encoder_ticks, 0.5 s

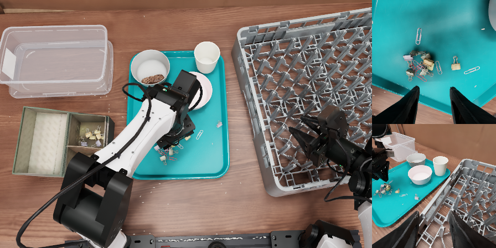R joints -21 53 30 -22 -55 -37, 272 -206 204, 69 60 -40, 65 -76 -1, 39. L joints -29 104 73 -59 0 -58, 286 95 88, -1 -1 -100, 49 -87 0, 40. Camera 61 61 906, 30 0 -95, -3 -100 -1
1807,2654,2390,1803,1424,1629,39,1715,3235,2877,1380,2047,1389,40

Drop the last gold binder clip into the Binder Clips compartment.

1807,2654,2390,1803,1424,1629,40,1653,3298,2917,1399,2045,1229,40
